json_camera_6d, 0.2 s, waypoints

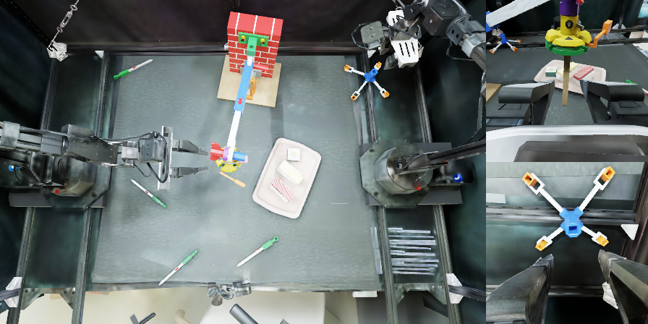R 409 -294 837, -3 23 97, -10 -97 23, 39. L -98 -3 728, 97 7 25, -2 98 -20, 29. Camera 877, 1 -23 -97
{"right": {"position": [0.409, -0.294, 0.837], "rotation": [-0.995, 0.089, -0.049, -0.098, -0.969, 0.228], "gripper": 0.039}, "left": {"position": [-0.098, -0.003, 0.728], "rotation": [0.257, -0.187, -0.948, -0.018, 0.980, -0.199], "gripper": 0.029}}

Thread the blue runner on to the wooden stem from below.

{"right": {"position": [0.409, -0.287, 0.848], "rotation": [-0.995, 0.091, -0.051, -0.101, -0.964, 0.245], "gripper": 0.040}, "left": {"position": [-0.099, -0.002, 0.732], "rotation": [0.272, -0.184, -0.945, -0.020, 0.980, -0.196], "gripper": 0.029}}
